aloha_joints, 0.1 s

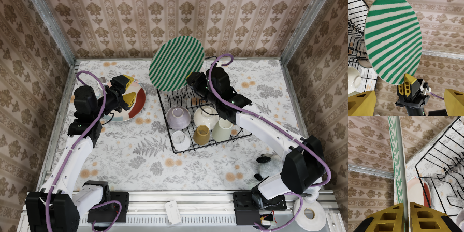R joints 35 86 69 -5 3 64, 398 -38 286, 79 48 -39, -6 -56 -82, 2. L joints -5 60 43 7 37 -90, 338 176 311, 73 -67 -14, 17 -2 98, 63. Camera -164 24 992, 49 0 -87, 0 -100 0
[-0.082, 1.050, 0.758, 0.126, 0.647, -1.563, 0.68, 0.604, 1.499, 1.201, -0.092, 0.049, 1.122, 0.03]

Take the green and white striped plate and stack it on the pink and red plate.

[-0.121, 1.137, 0.798, 0.128, 0.594, -1.594, 0.69, 0.599, 1.507, 1.212, 0.024, -0.077, 1.378, 0.00]
